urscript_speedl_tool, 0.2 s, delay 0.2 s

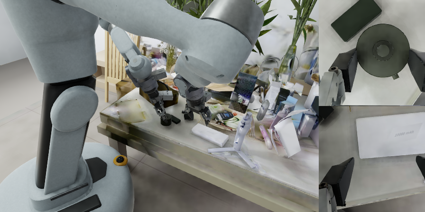R 177 541 710, 26 92 29, 76 0 -65, 73. L 33 590 801, 39 92 2, 8 -1 -100, 54. Camera 631, 0 54 84, 100 0 0

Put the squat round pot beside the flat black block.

speedl(in_tool([0.000, 0.000, 0.000, 0.00, 0.00, 0.00]), a=5) # right
rq_move(66) # right
speedl(in_tool([-0.008, 0.003, 0.021, 0.00, 0.00, 0.00]), a=5) # left
rq_move(221) # left
